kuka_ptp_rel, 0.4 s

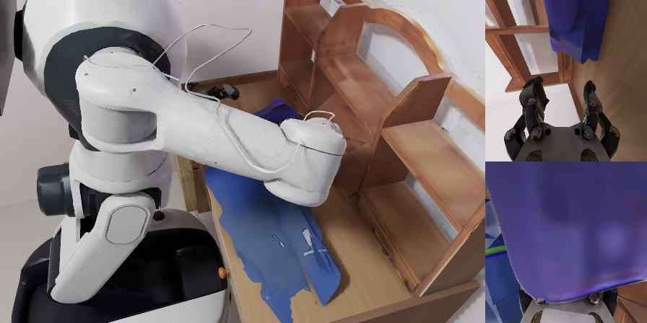R joints -2 -59 -31 -85 -28 -17 22, 425 -48 35, 13 49 -86, 99 -8 10, 40. L joints 74 -35 -2 -111 155 32 -75, 297 234 92, 98 0 -21, -21 0 -98, 72. Camera 49 -735 833, 19 68 -71, 96 -28 0

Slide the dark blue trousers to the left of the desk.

R: PTP_REL {A1 -3.32, A2 -6.73, A3 4.26, A4 3.90, A5 0.93, A6 1.59, A7 4.62}
R: GRIP(40.2)
L: PTP_REL {A1 4.02, A2 -0.13, A3 -4.61, A4 0.06, A5 0.55, A6 -0.82, A7 2.29}
L: GRIP(72.9)
